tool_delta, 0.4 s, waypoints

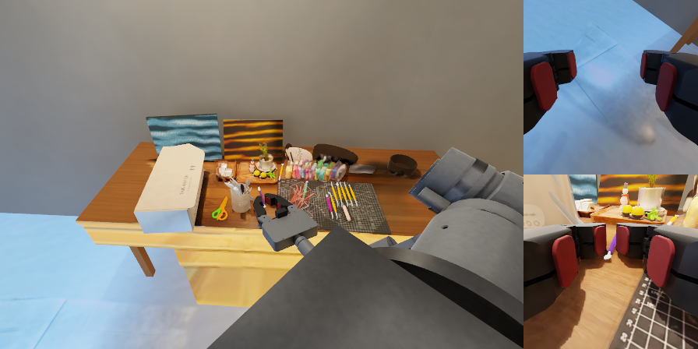R 3 768 777, -41 21 89, 91 1 42, 16. L -728 852 121, -50 68 53, 72 -2 70, 106. Base. Head -43 39. Camera 789, 0 63 78, 100 0 0

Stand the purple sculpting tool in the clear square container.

R500500500500500500504 L500500500 B500500500
